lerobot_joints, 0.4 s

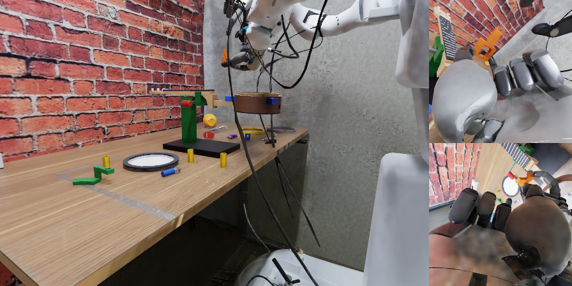R joints 26 -44 -55 -113 -12 44 61, 454 22 430, 57 -8 -81, -17 -99 -1, 34, tips -65 -142 229, -63 -186 229, -30 -140 134, -6 -137 139, 10 -146 127. L joints 39 76 32 -150 130 -15 6, 473 27 331, 99 -10 7, -10 -99 4, 33, tips -61 149 218, -60 194 219, -28 153 120, -7 157 116, 12 161 110. Camera 28 820 242, 52 -83 -22, -85 -53 0
{"right_j1.pos": 25.6, "right_j2.pos": -44.4, "right_j3.pos": -55.0, "right_j4.pos": -113.4, "right_j5.pos": -12.0, "right_j6.pos": 44.1, "right_j7.pos": 60.6, "right_grip.pos": 36, "right_thumb_x.pos": -65.1, "right_thumb_y.pos": -142.3, "right_thumb_z.pos": 229.0, "right_index_x.pos": -63.0, "right_index_y.pos": -185.9, "right_index_z.pos": 229.1, "right_middle_x.pos": -29.6, "right_middle_y.pos": -139.8, "right_middle_z.pos": 134.3, "right_ring_x.pos": -6.0, "right_ring_y.pos": -137.0, "right_ring_z.pos": 139.4, "right_little_x.pos": 9.6, "right_little_y.pos": -146.5, "right_little_z.pos": 127.1, "left_j1.pos": 38.6, "left_j2.pos": 76.1, "left_j3.pos": 32.4, "left_j4.pos": -149.6, "left_j5.pos": 129.8, "left_j6.pos": -14.6, "left_j7.pos": 5.7, "left_grip.pos": 35, "left_thumb_x.pos": -61.0, "left_thumb_y.pos": 149.2, "left_thumb_z.pos": 218.4, "left_index_x.pos": -60.1, "left_index_y.pos": 194.3, "left_index_z.pos": 219.3, "left_middle_x.pos": -28.0, "left_middle_y.pos": 153.3, "left_middle_z.pos": 119.7, "left_ring_x.pos": -7.5, "left_ring_y.pos": 157.0, "left_ring_z.pos": 116.3, "left_little_x.pos": 11.9, "left_little_y.pos": 161.2, "left_little_z.pos": 110.0}

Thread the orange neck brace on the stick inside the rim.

{"right_j1.pos": 25.6, "right_j2.pos": -44.4, "right_j3.pos": -55.0, "right_j4.pos": -113.4, "right_j5.pos": -12.0, "right_j6.pos": 44.1, "right_j7.pos": 60.6, "right_grip.pos": 36, "right_thumb_x.pos": -65.1, "right_thumb_y.pos": -142.3, "right_thumb_z.pos": 229.0, "right_index_x.pos": -63.0, "right_index_y.pos": -186.0, "right_index_z.pos": 229.1, "right_middle_x.pos": -29.6, "right_middle_y.pos": -139.8, "right_middle_z.pos": 134.2, "right_ring_x.pos": -6.0, "right_ring_y.pos": -137.0, "right_ring_z.pos": 139.4, "right_little_x.pos": 9.6, "right_little_y.pos": -146.5, "right_little_z.pos": 127.1, "left_j1.pos": 36.0, "left_j2.pos": 74.6, "left_j3.pos": 30.2, "left_j4.pos": -148.6, "left_j5.pos": 131.2, "left_j6.pos": -17.3, "left_j7.pos": 12.2, "left_grip.pos": 0, "left_thumb_x.pos": -61.1, "left_thumb_y.pos": 148.9, "left_thumb_z.pos": 218.5, "left_index_x.pos": -59.8, "left_index_y.pos": 193.9, "left_index_z.pos": 219.2, "left_middle_x.pos": -28.0, "left_middle_y.pos": 153.3, "left_middle_z.pos": 119.7, "left_ring_x.pos": -7.5, "left_ring_y.pos": 157.0, "left_ring_z.pos": 116.3, "left_little_x.pos": 11.9, "left_little_y.pos": 161.2, "left_little_z.pos": 110.0}
